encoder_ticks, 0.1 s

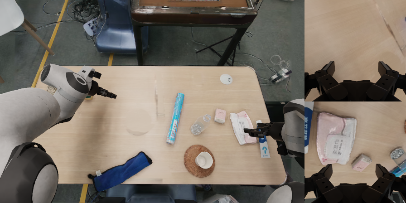R joints 19 15 -55 -136 61 132 33, 453 -481 127, 35 34 -87, -38 90 20, 85. L joints 1 24 5 -118 -51 139 24, 614 232 112, 18 -47 -86, -45 -82 35, 85. Camera 236 -10 891, 40 1 -91, 4 -100 0
2260,2219,1426,502,2742,3549,2424,85,2055,2316,2101,706,1469,3627,2326,85

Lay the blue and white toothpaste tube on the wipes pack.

2278,2288,1405,549,2663,3569,2555,85,2017,2348,2155,757,1570,3645,2174,85
